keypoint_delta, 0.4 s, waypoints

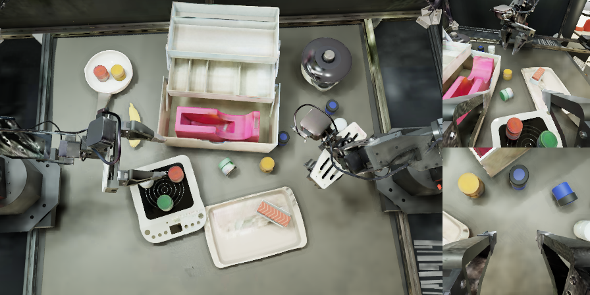R 213 873 225, -28 93 25, 65 -1 76, 47. L -123 767 200, 95 32 -1, 3 -12 -99, 65. Camera 943, 0 96 27, 100 0 0

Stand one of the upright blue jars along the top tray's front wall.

R495485510506502493493502492
